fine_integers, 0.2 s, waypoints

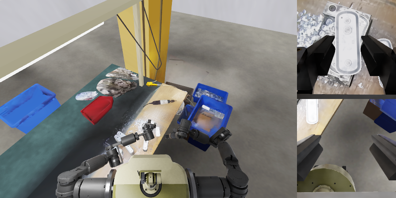R 414 -186 154, 41 1 -91, 2 -100 -1, 65. L 570 -1 62, 52 -9 -85, -16 -99 0, 36. Camera -120 3 1274, 64 0 -77, -1 -100 -1
41435,-18596,15395,-30626,-270,-6552,6452,56987,-88,6163,29690,-2328,8418,3620

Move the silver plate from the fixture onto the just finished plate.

41442,-18585,15415,-30624,-297,-6563,6614,56772,-52,6844,29692,-2317,8293,2991
